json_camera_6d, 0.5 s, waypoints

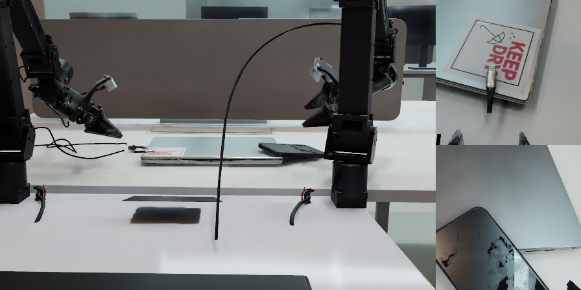R 210 -70 1185, -79 44 43, 19 -49 85, 88. L -232 -28 1172, 78 53 33, 27 18 -95, 33. Camera 292, 0 -98 -21
{"right": {"position": [0.210, -0.070, 1.185], "rotation": [-0.585, -0.753, -0.300, 0.191, -0.488, 0.852], "gripper": 0.088}, "left": {"position": [-0.232, -0.028, 1.172], "rotation": [0.559, -0.829, -0.003, 0.268, 0.185, -0.945], "gripper": 0.033}}

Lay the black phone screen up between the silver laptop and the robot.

{"right": {"position": [0.185, -0.052, 1.201], "rotation": [-0.605, -0.590, -0.535, -0.420, -0.335, 0.843], "gripper": 0.088}, "left": {"position": [-0.231, -0.029, 1.170], "rotation": [0.551, -0.834, -0.006, 0.259, 0.178, -0.949], "gripper": 0.031}}
